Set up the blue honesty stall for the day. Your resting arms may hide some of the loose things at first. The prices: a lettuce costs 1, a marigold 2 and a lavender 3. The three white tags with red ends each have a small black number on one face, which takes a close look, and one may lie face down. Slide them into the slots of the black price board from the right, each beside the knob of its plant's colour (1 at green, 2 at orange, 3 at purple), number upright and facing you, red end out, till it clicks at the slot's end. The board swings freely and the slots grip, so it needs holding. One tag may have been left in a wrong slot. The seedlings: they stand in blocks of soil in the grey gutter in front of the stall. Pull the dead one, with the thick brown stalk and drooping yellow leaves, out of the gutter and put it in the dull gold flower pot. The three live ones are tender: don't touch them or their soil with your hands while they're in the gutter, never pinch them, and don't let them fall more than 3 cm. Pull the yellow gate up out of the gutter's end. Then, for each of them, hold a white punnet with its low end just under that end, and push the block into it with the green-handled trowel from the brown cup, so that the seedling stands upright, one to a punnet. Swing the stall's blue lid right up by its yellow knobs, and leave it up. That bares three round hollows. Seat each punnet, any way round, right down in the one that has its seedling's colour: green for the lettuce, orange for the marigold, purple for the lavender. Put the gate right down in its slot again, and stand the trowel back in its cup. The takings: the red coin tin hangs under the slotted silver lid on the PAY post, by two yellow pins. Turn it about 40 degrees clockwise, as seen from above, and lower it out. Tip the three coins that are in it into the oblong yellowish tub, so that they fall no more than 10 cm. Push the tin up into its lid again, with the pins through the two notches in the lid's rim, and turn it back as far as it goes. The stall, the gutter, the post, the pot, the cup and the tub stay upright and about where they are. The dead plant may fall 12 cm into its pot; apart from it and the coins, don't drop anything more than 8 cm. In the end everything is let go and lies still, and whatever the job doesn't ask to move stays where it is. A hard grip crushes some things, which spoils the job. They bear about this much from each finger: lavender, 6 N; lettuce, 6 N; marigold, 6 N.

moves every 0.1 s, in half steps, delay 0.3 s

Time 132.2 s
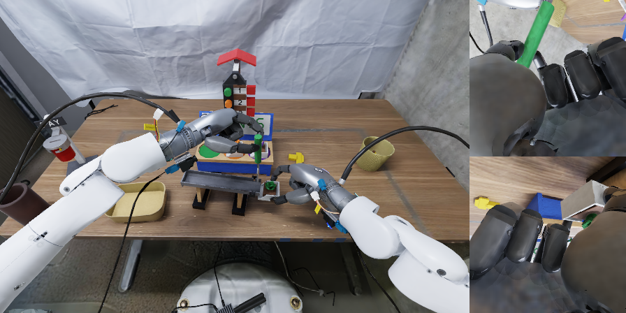C547 R527631336459590513483507402049e611578220 L512586337587546480523499597013e403585244

L498492502
hold
hold
hold
R508498499 L470498498500490500490
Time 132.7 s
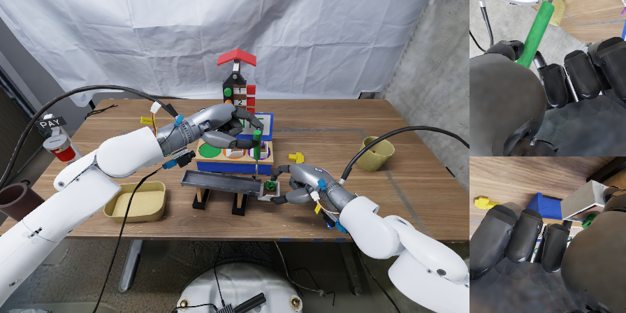C547 R527631336459590513483507402049e612577220 L512584338586547481522499597013e401584242

R516498497502500500490 L439500495500480498490
R524498496 L423504492500476498490
R518502495 L443508492500484500490
R514494497 L443504492500484500490
R510482495500502500490 L433500493500480498490
R510474497 L423502490500476498490
R508484495 L445504492500482500490
